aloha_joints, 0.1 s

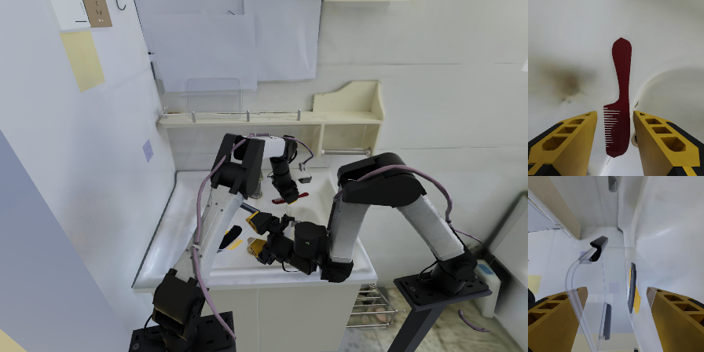R joints 74 133 45 87 32 90, 220 131 76, 75 66 -1, -1 -1 -100, 74. L joints -37 147 126 -54 7 40, 431 -35 10, 14 -25 -96, -97 -22 -8, 45. Camera -280 197 577, 82 -17 -54, -20 -98 0
[-0.641, 2.567, 2.200, -0.950, 0.125, 0.705, 0.48, 1.289, 2.323, 0.790, 1.518, 0.562, 1.570, 0.79]

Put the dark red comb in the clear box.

[-0.642, 2.565, 2.183, -0.953, 0.124, 0.704, 0.35, 1.289, 2.323, 0.790, 1.518, 0.562, 1.570, 0.72]
